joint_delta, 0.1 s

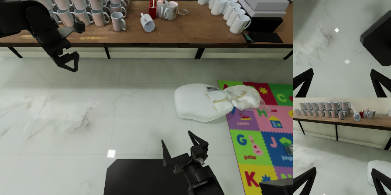R joints -7 35 99 -121 -28 -78 -13, 319 -80 134, 92 31 -24, 31 -95 -2, 99. L joints 83 -56 -96 95 80 -6 -78, 559 305 262, 6 4 -100, -73 -69 -7, 100. Torso joints 60. Base. Camera 217 26 593, 50 0 -87, 0 -100 0

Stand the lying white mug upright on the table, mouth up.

L500500500500500500500499 B510501500
